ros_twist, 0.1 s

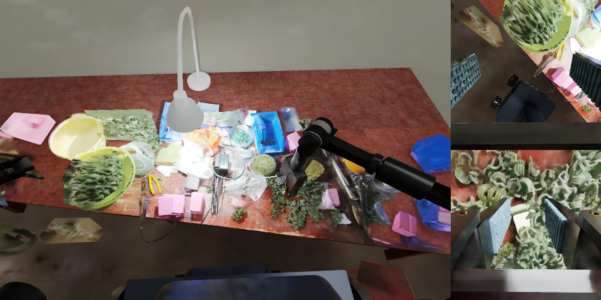R 424 -236 26, -1 0 -100, 96 27 -1, 34. L 297 489 419, 29 1 -96, 62 -77 18, 84. Camera 65 18 946, 52 -2 -85, -4 -100 0

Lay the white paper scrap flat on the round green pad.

right_twist: {linear: {x: 0.000, y: -0.019, z: -0.002}, angular: {x: 0.00, y: 0.00, z: 0.00}}
right_gripper: {position: 0.037}
left_twist: {linear: {x: 0.000, y: 0.000, z: 0.000}, angular: {x: 0.00, y: 0.00, z: 0.00}}
left_gripper: {position: 0.084}
